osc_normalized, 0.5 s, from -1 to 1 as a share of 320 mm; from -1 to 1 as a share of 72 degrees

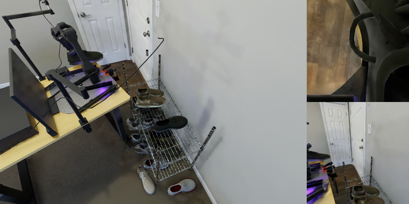R 10 339 93, 36 -6 -93, -16 -99 0, 7. Camera -214 -1031 818, 42 50 -76, 77 -64 0

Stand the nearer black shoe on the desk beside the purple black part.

[-0.007, -0.005, -0.026, -0.003, 0.000, 0.000, 1.00]
